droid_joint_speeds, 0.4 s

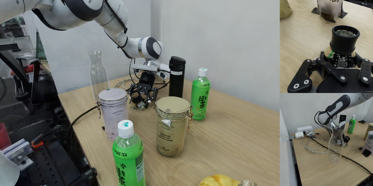R joints 18 69 -11 -59 4 82 -12, 536 82 9, -70 -24 -67, -33 94 1, 78. Camera 126 -414 394, 58 68 -44, 74 -67 -5

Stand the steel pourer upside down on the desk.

[0.02, 0.00, -0.04, -0.01, 0.03, 0.00, 0.00, 0.56]
